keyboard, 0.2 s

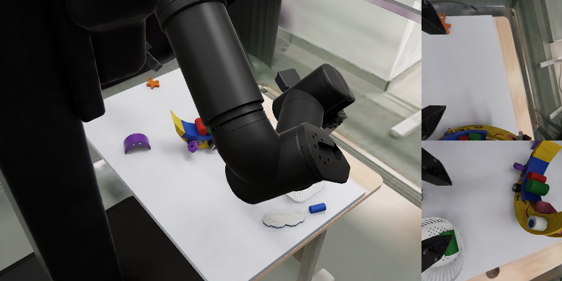R 176 763 779, -24 91 34, 90 7 44, 82. L -158 720 1125, 53 82 22, 38 0 -92, 108. Camera 898, 0 68 73, 100 0 0

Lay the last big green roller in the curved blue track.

R> d24 f7 w4 k4 q4 l4 x20 L> s1
